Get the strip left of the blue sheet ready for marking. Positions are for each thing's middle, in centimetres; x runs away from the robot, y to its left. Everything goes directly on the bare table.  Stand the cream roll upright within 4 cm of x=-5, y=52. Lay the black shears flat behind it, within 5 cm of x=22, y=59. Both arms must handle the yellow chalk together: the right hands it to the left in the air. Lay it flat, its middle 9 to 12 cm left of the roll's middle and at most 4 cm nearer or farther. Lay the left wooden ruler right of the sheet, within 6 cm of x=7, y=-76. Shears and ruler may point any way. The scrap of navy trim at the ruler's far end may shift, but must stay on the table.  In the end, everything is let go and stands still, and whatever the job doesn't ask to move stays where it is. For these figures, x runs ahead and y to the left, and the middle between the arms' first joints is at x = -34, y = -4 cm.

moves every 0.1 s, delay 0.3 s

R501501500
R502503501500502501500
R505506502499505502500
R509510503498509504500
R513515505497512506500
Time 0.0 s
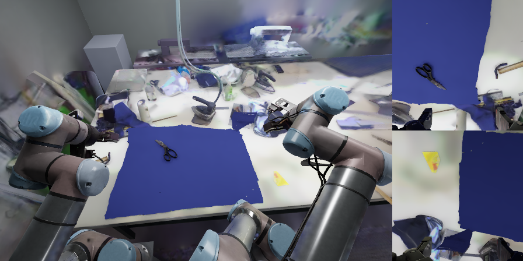C547 R585635377497588548400501492088 L406632366498587550400501496087

R517520506497516508500
R520525507496520509500
R523530508496523510500
R526534508495527511500
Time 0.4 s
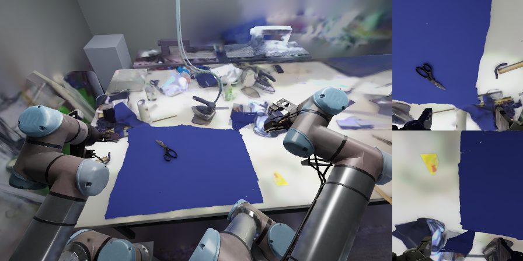C547 R586636378498588547400499498088 L406632366498587550400501496087

R528539508494530513500
R530543507494533514500
R531546506494536514500
R532550505493538515500
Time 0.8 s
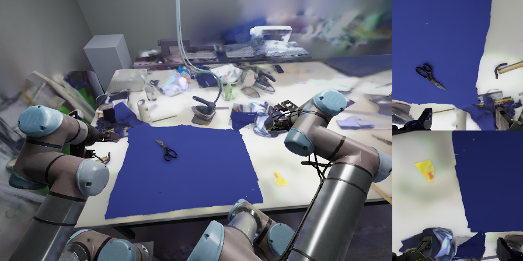C547 R592643380499590544402491516088 L406632366498587550400501496087

R533553504493540515500
R533555502493542515500
R533558500493544515500
R532560498493546515500
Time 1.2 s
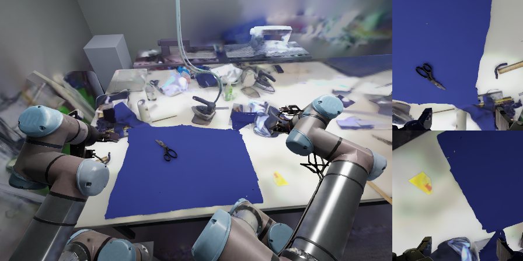C547 R599654382500592539412482544088 L406632366498587550400501496087

R531561496492547514500
R530563494492548514500
R528563492492549513500
R526564490492549513500
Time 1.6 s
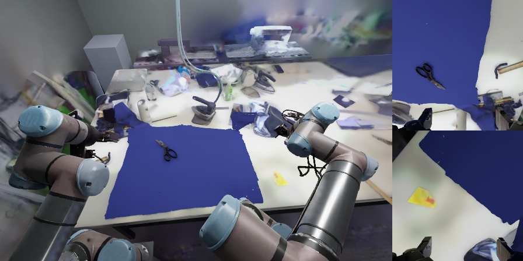C547 R606667382501595533436476573088 L406632366498587550400501496087

R524564488492549512500
R522563485492549511500
R520562484492549510500
R518560482493549510500
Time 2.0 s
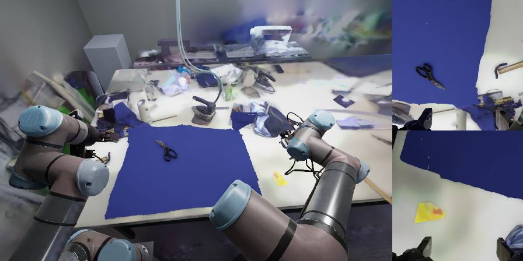C547 R613682381502597525473477594088 L406632366498587550400501496087

R515558481493548509500
R513556480493547508500
R510554479493545507500
R508551478493543506500
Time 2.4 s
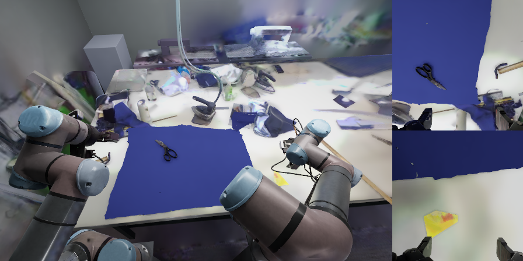C547 R619697378502598517515483597088 L406632366498587550400501496087

R506548478493541505500
R505545479494539504500
R504541479494536504500
R502538480494533503500
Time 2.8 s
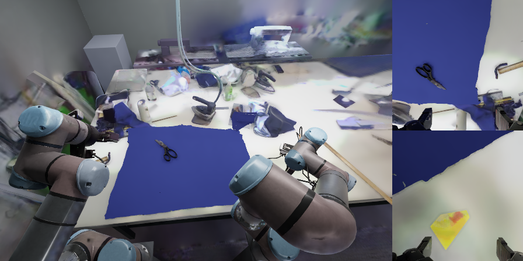C547 R621710373502599511551490585088 L406632366498587550400501496087

R501534482495530503500
R500530483495527502500
R500525485496524501500
R500521487496520501500
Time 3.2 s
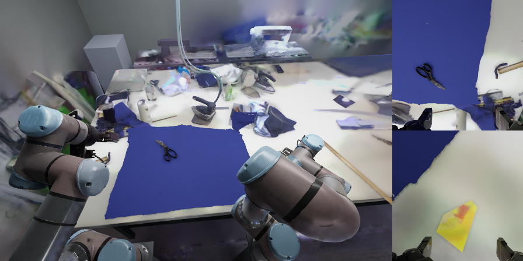C547 R623720368501600505575496566088 L406632366498587550400501496087

R500516490497516501500
R500512493498511501500
R500508495499507500500
R500505497499504500500
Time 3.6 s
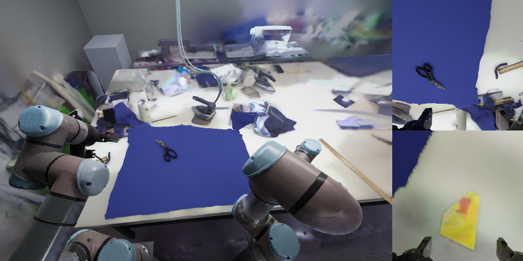C547 R623726365500600501587499550088 L406632366498587550400501496087

R500503498
hold
hold
hold
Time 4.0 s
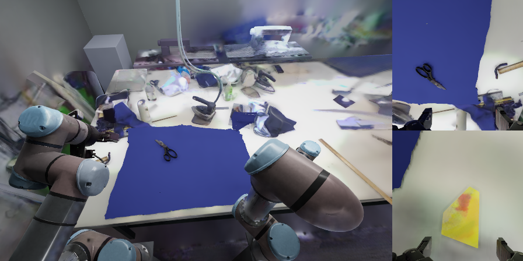C547 R623728364500600500590500544088 L406632366498587550400501496087

hold
hold
hold
R499503500
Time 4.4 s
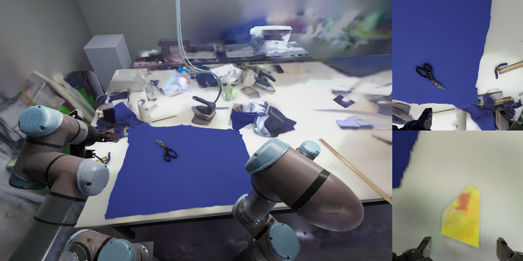C547 R623729363500600499590500543088 L406632366498587550400501496087

R499506500
R498509499
R498511499
R498511499
R499511499
R499510499
R499508499
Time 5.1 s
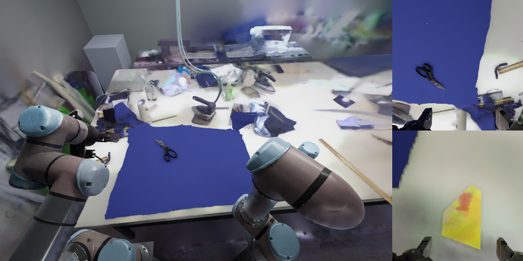C547 R623730363500600499590500543088 L406632366498587550400501496087

R499507500
R500507500
R500506500
R500506500
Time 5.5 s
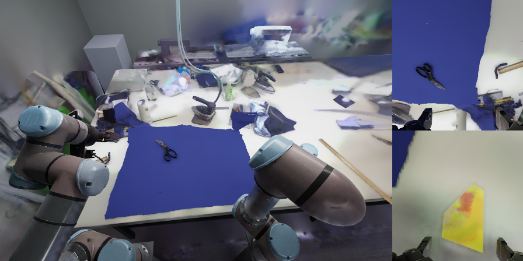C547 R622733363500600499590500543088 L406632366498587550400501496087

R500505500
R500505500
R500505500
R500505500
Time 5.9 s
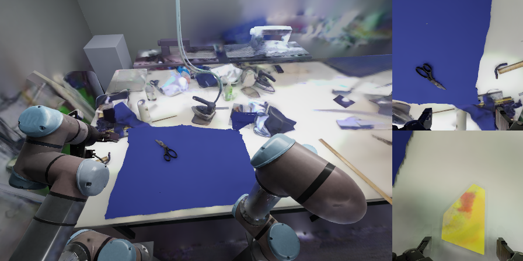C547 R622734363500600499590500543088 L406632366498587550400501496087

R500504500
R500504500
R500504500
R500504500500501500500
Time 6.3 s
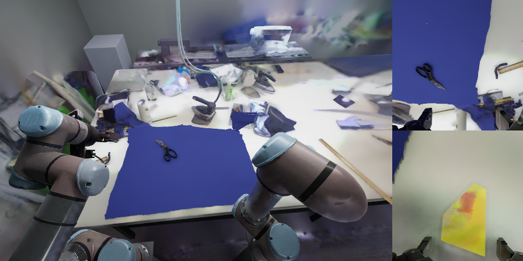C547 R622736363500600499590500543088 L406632366498587550400501496087

R500504500
R500504500
R500504500
R500503500
